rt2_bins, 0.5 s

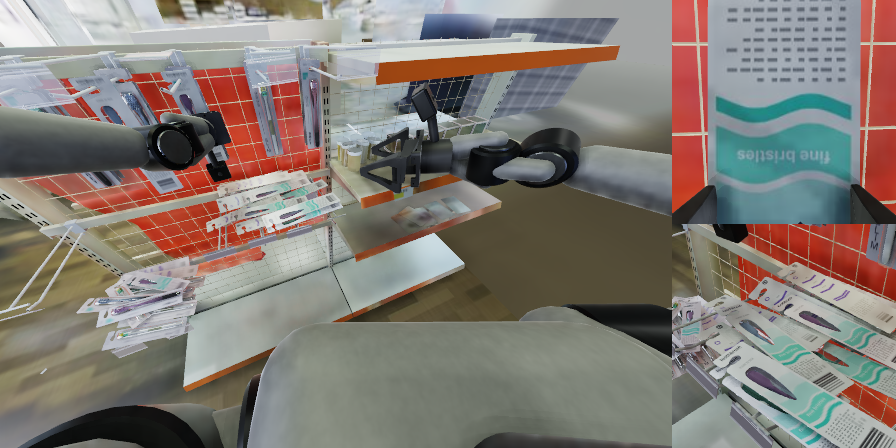R 427 -11 1025, 34 91 -24, 94 -35 -1, 89. L 583 391 1027, 85 47 -24, -49 87 -1, 46. Base. Camera 64 61 1222, 69 0 -72, -1 -100 0

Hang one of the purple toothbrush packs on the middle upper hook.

0 132 129 127 113 129 123 3 139 132 125 129 131 129 133 128 128 128
